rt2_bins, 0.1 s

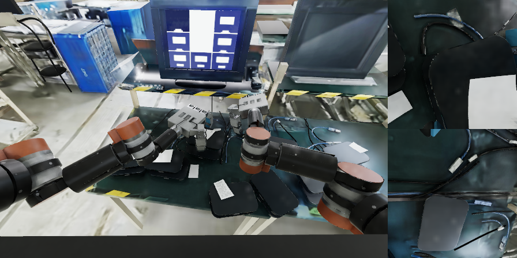R 654 -235 132, -22 -28 -94, -73 69 -4, 137, tips -101 -36 149, -161 -197 129, -131 -214 128, -103 -233 125. L 601 -24 110, 0 0 -100, 100 -6 0, 91, tips -103 40 146, -129 162 144, -95 169 143, -60 173 138. Base. Head 0 47. Camera 129 -1 679, 68 1 -73, 0 -100 -1

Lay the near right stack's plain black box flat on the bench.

0 128 128 128 128 128 128 5 128 128 128 128 128 128 128 128 128 128 128 128 129 128 122 128 129 128 105 128 128 128 128 128 128 128 128 128 128 128 128 128 128 128 128 128
